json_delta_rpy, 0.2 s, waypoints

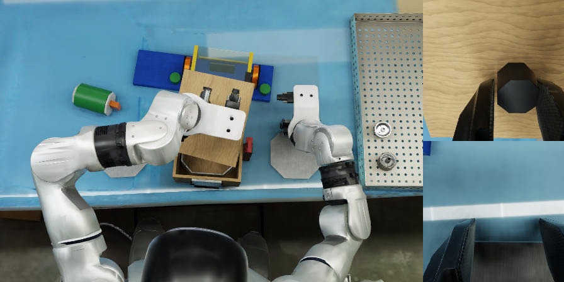R 369 -171 12, 41 5 -91, 10 -99 -1, 45. L 312 13 181, 27 -25 -93, -94 13 -31, 26. Camera 81 -17 955, 24 2 -97, 10 -99 0

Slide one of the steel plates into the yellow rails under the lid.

{"right": {"position": {"x": -2.0, "y": 0.1, "z": -2.9}, "rotation": {"roll": -0.5, "pitch": 0.6, "yaw": 0.3}}, "left": {"position": {"x": 9.9, "y": -5.8, "z": 7.9}, "rotation": {"roll": -4.2, "pitch": -6.8, "yaw": -4.2}, "grip": 0.00}}
